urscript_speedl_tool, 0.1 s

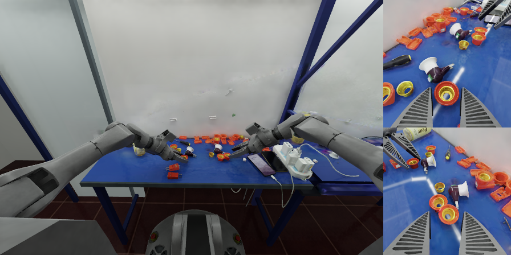R 236 512 614, -61 72 33, 48 0 88, 61. L -43 545 607, 60 71 38, 54 0 -84, 56. Base. Camera 569, 1 50 87, 100 -1 0

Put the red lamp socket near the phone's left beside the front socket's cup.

speedl(in_tool([0.000, 0.000, 0.000, 0.00, 0.00, 0.00]), a=5) # right
rq_move(122) # right
speedl(in_tool([0.027, -0.015, -0.048, 0.04, 0.03, 0.00]), a=5) # left
rq_move(134) # left
set_base([0.000, 0.000, 0.00])
